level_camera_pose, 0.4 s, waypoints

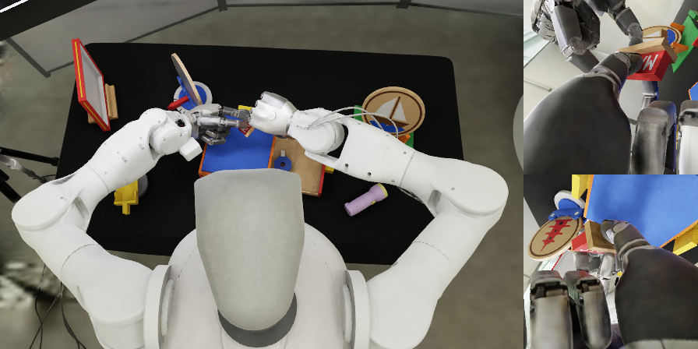R -17 1016 484, -25 84 48, 77 47 -43, 31, tips -43 -76 199, -41 -117 199, -22 -79 98, -2 -81 91, 17 -86 81. L -41 1031 474, 97 -5 -25, 18 83 54, 11, tips -39 87 191, -40 105 191, -24 80 97, -4 80 92, 15 86 82. Camera 1218, 0 95 31, 100 0 0
R496754371475584548577547457031t500500500i500500500m500500500r500500500l500500500 L490758369597495475518583554011t500500500i500500500m500500500r500500500l500500500

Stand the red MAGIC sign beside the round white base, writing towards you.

R496754371475584548577547457037t499502501 L490758369597495475518582554000
